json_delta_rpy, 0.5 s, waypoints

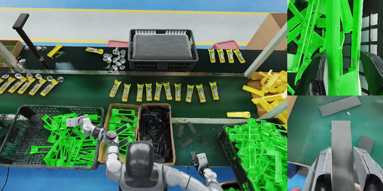R 117 -333 64, 67 18 -72, 26 -97 -1, 28. L 345 443 124, 45 58 -68, 81 5 59, 39. Camera -97 0 1197, 51 1 -86, 3 -100 1

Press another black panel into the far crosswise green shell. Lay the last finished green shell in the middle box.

{"right": {"position": {"x": 10.0, "y": 0.6, "z": 11.5}, "rotation": {"roll": 0.4, "pitch": -1.4, "yaw": 0.5}, "grip": 0.00}, "left": {"position": {"x": 2.6, "y": -1.7, "z": 4.1}, "rotation": {"roll": 0.8, "pitch": 0.4, "yaw": -0.5}, "grip": 0.00}}
